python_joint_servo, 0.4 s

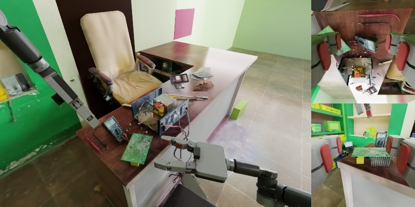R joints -70 73 -144 50 -28 56 -137, 479 -17 116, 24 97 0, 97 -24 -1, 106. L joints -41 86 130 -20 -46 -105 56, 568 296 226, 22 -22 -95, 71 70 0, 105. Torso joints 79. Base. Camera 73 2 651, 82 0 -58, 0 -100 0
right.servo_j([-1.229, 1.276, -2.506, 0.873, -0.480, 0.979, -2.390])
right.gripper.move(0.106)
left.servo_j([-0.723, 1.501, 2.271, -0.356, -0.800, -1.833, 0.985])
left.gripper.move(0.105)
torso.move(0.079)
base.move(0.000, 0.000, 0.000)

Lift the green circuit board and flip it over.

right.gripper.move(0.105)
base.move(0.014, -0.014, 0.009)
